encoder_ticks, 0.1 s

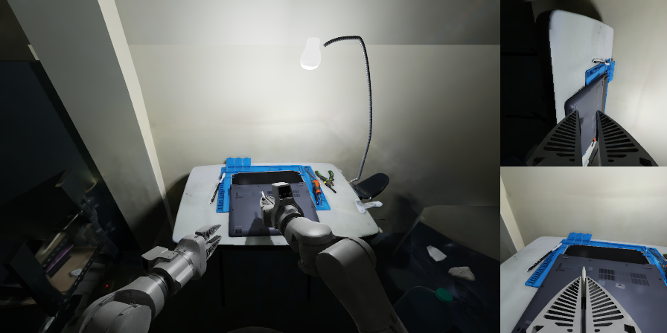R joints -60 -8 -23 -133 15 -58 -20, 566 -33 108, 85 21 -48, 24 -97 0, 4. L joints 95 -3 -5 -141 -104 21 37, 438 126 93, 83 -32 -45, 48 2 88, 29. Base. Camera 50 25 624, 81 0 -58, 0 -100 0
1362,1953,1788,531,2218,1389,1819,4,3126,2009,1986,449,863,2284,2470,29,0,0,2048

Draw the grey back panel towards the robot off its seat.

1375,1957,1776,546,2217,1390,1820,0,3134,2005,1980,436,865,2275,2474,30,0,0,2048
